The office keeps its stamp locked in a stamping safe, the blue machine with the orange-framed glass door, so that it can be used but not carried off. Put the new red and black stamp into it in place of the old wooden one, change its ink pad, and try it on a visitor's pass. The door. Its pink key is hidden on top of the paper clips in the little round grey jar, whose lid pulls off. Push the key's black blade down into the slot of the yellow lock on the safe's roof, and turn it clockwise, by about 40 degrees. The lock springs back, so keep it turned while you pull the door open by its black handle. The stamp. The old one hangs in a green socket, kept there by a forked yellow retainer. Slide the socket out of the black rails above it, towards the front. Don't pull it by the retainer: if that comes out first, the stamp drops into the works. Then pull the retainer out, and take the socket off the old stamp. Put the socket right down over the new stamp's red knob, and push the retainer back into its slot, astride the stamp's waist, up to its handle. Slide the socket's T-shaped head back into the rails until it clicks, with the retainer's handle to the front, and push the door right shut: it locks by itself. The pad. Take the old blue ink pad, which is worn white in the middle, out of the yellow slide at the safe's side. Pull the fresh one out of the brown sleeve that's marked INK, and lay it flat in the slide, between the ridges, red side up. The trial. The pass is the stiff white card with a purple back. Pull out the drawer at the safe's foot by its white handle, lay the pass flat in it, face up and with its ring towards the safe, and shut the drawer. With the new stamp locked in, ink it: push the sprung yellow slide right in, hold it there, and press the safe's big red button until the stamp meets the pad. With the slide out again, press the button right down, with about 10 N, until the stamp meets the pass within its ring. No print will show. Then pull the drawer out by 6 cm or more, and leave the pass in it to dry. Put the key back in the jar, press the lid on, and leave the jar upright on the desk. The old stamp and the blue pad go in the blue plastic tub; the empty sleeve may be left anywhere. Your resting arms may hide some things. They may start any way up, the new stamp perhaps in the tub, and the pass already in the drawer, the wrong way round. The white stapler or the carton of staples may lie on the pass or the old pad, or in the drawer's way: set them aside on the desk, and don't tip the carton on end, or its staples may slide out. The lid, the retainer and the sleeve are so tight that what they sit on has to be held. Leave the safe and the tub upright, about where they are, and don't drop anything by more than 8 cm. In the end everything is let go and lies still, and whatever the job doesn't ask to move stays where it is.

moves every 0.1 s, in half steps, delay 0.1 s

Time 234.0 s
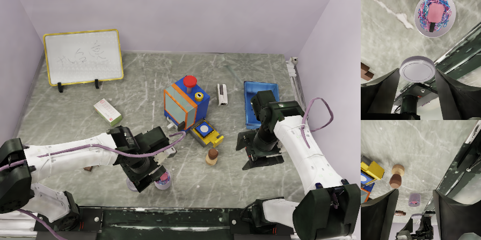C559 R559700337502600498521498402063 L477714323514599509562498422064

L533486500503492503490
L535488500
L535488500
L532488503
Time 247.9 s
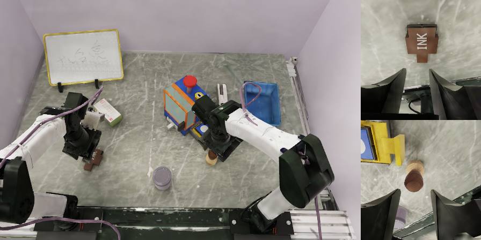C559 R538716349519596518572499431056 L427720344504599513596500471042

R506518513
R508518512
R509520510
R508520512
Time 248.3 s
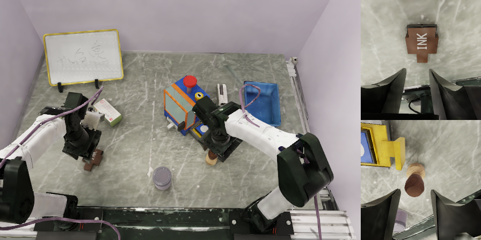C559 R539718350519596518572499431056 L427720344504599513596500471042

R508518512
R507514510
R505508509
R504506507
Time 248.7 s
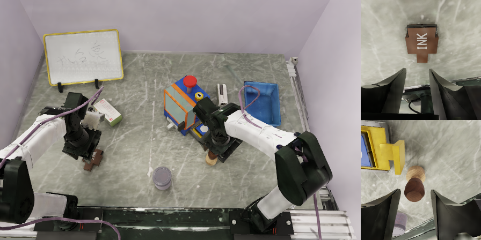C559 R539720350519596519573499431056 L427720344504599513596500471042

R505506506
R507506505
R507504505
R504502502
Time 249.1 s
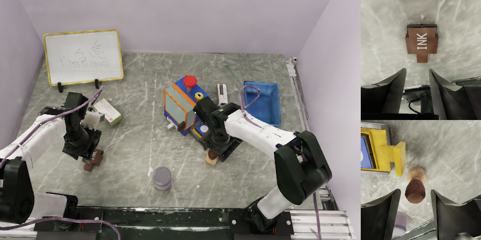C559 R539720351519596518572499431056 L427720344504599513596500471042

hold
hold
hold
R497500500500500503465
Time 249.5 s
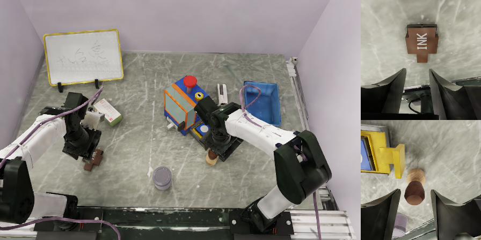C559 R540720351519596518572499431056 L427720344504599512596500471042

R499500499499500501465
R499500499499500501475
R499500499499500501487
R499500499499500501487
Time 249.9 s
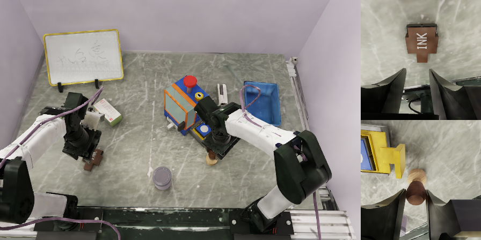C559 R540720351519597518572499431035 L427720344504599512596500471042

R499500499499500501487
R499492499
R499484499
R500468500
R499454501
R499430501
R498410504
R507394493504492502490
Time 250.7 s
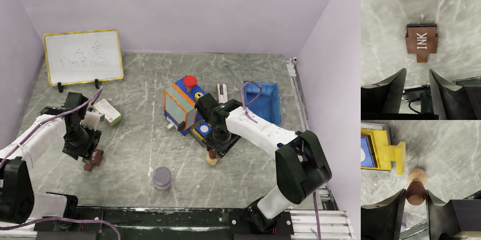C559 R539717351518597517572498431035 L427720344504599512596500471042

R516386479501484501490
R541396492501486501490
R557410512499490501490
R568428530
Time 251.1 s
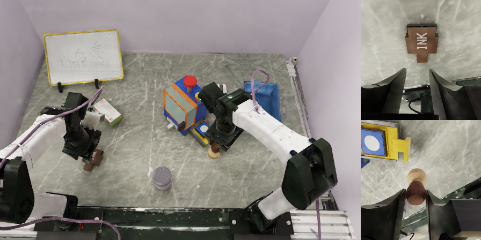C559 R542702352516597518575500434035 L427720344504599512596500471042

R565446544497500500490
R557456551499500499490
R555466561497504500490
R538476544
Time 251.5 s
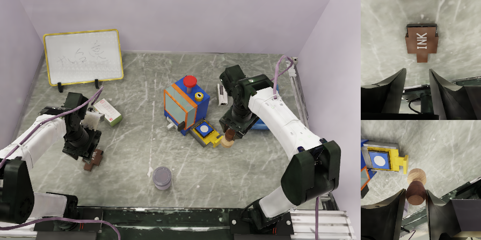C559 R552697360516597517573500431035 L427720344504599512596500471042

R538474547
R537474550503498500490
R547468566
R540474553
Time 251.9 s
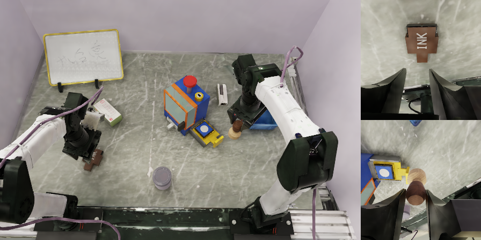C559 R559695367516598515571499430035 L427720344504599512596500471042

R542476551
R542478551503494500490
R551474567504494502490
R543478553506496500490
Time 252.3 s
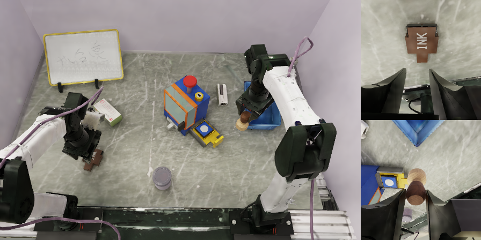C559 R567694377516598515570499429035 L427720344504599512596500471042

R546482547504490499490
R546482547504486499490
R560480562507482499490
R549482550507488499490
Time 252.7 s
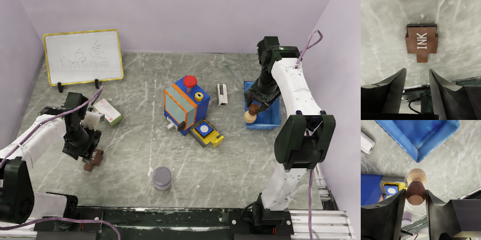C559 R574694383516598515572499431035 L427720344504599512596500471042

R552490542506482497490
R552492542506476497490
R559492549509474498490
R557516548509476498490
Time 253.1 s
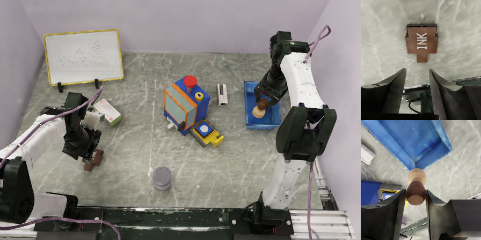C559 R583695389515598515576498436035 L427720344504599512596500471042

R549534542511480498490
R527546535511484498490
R509556527511488498490
R502558526510492499490
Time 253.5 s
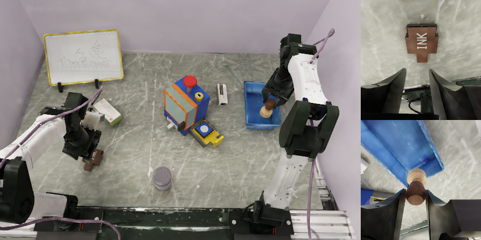C559 R590702392514598516581498441035 L427720344504599512596500471042

R500554527511496498490
R502532528514496498490
R502528528514498498490
R500522524513498499490
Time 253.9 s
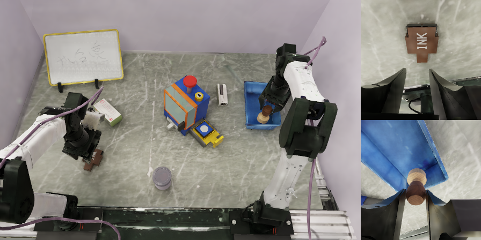C559 R590711392514598516582498443035 L427720344504599512596500471042

R499522523510500499490
R499518520510500499490
R499512520510500499490
R499514517509500498490
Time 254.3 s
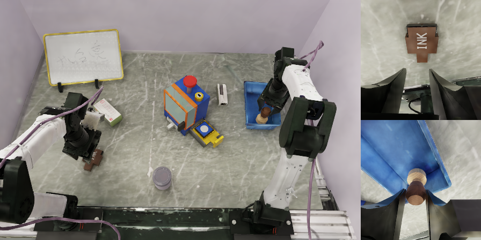C559 R590715393514598518583499444035 L427720344504599512596500471042

R499512517507500499490
R499514517507500499490
R499516517507500499490
R499512514507500499490
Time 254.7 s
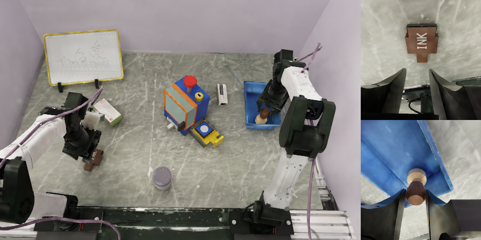C559 R590717393514597518583499444035 L427720344504599512596500471042

R499506514507500499490
R499498514507500499490
R499496514507500499490
R499496514
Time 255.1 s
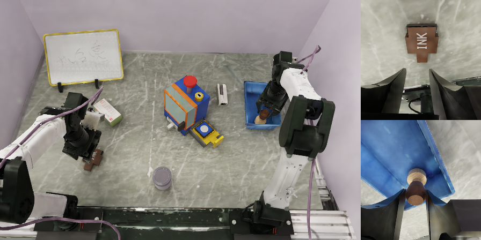C559 R590719393514597519583499444035 L427720344504599512596500471042

R499496511
R499496511
R498498507
R498498504
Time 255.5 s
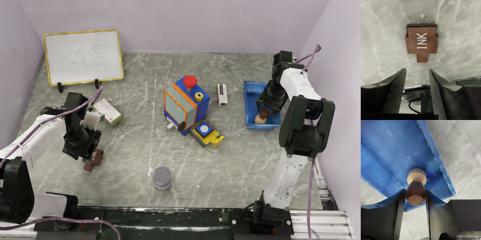C559 R590719395514597520583500443035 L427720344504599512596500471042

hold
hold
hold
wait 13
R500496500500500500514
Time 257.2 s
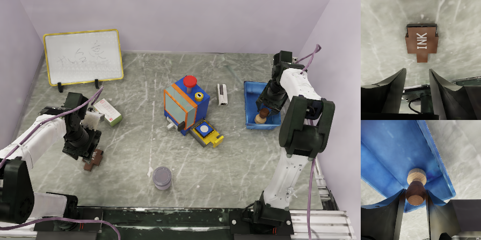C559 R590719395514597521583500443035 L427720344504599512596500471042

R500496500500500500514
R500498500500500500512
hold
hold
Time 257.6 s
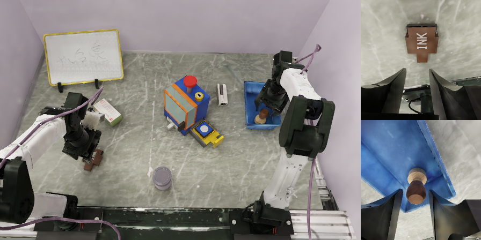C559 R590719395514597521583500443048 L427720344504599512596500471042

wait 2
R500488500
R500480500
R500470500
R500462503
R501454507
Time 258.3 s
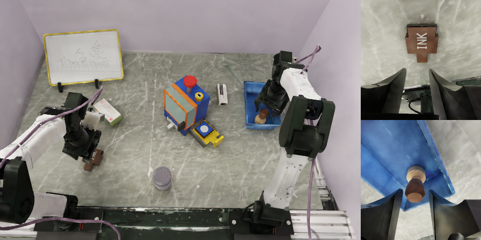C559 R590718394514597519583499443048 L427720344504599512596500471042

R501452507
R501448504
R501444504
R492428497506494500500
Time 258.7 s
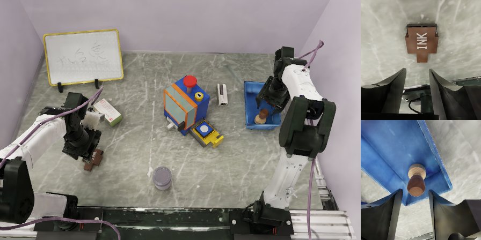C559 R590714395514597519583500443048 L427720344504599512596500471042

R482414492508490500500
R456416481515476502518
R433424474522464504518
R436450477518466505514
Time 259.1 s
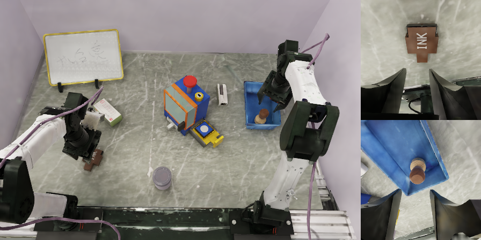C559 R588704393513596524584502446058 L427720344504599512596500471042

R430478480520462507500
R431498490522458507500
R423512487525452507500
R414504492532448506500
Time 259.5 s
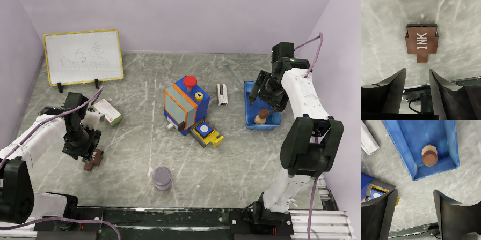C559 R579700387506594532592508461066 L427720344504599512596500471042

R414496503541446506500
R415496508544446506500
R416500509541446506500
R416502509541446506500
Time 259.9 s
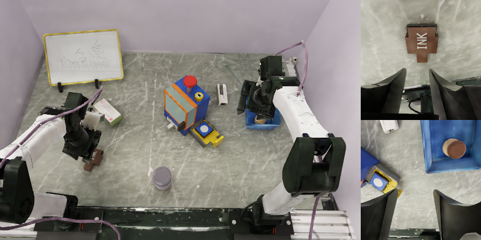C559 R566702381493589546598514488066 L427720344504599512596500471042

R417504510541446506500
R418504508542446508500
R418502508545446508500
R416500509546446506500
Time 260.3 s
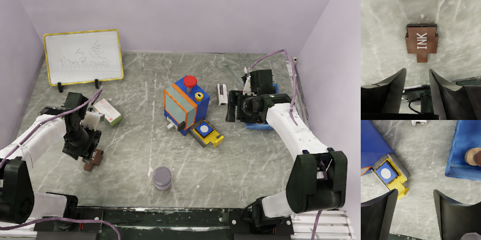C559 R556705378481583553598516510066 L427720344504599512596500471042

R418500508546448506500
R419498509548448508500
R425502507549450506500
R432502508548452508500
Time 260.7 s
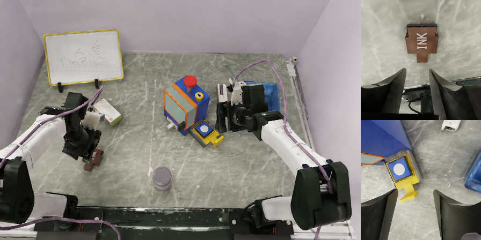C559 R545709374465572560592514537066 L427720344504599512596500471042

R443496512542460508500
R454492515539466507500
R461492517538472506500
R466496510535474506500
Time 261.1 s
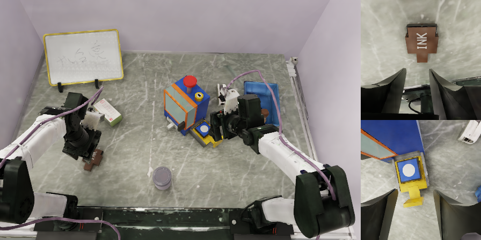C559 R541712373455564562585510551066 L427720344504599512596500471042

R468496510532476506500
R473488512527480505500
R474486513527482505500
R474488510527482505500
